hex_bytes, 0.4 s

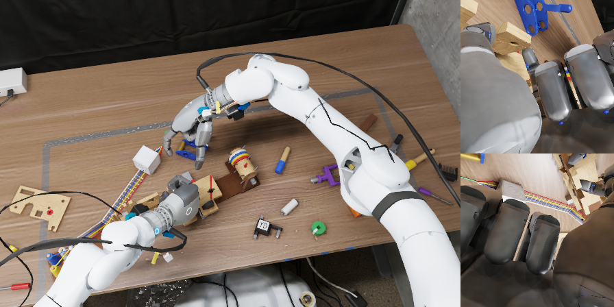R -105 949 489, 2 89 -46, 78 -30 -55, 77, tips -73 -118 233, -71 -211 234, -30 -145 134, -9 -147 130, 10 -154 122. L -145 1038 441, -37 50 78, 90 -3 44, 35, tips -62 146 224, -63 194 226, -30 153 127, -9 155 123, 10 161 115. Camera 1131, 0 88 47, 100 0 0

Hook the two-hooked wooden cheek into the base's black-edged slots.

80080080080080080027F8008008008008008008008008008008008008008008007D77FD816800800800FF4800800800800800800800800800800800800800800800
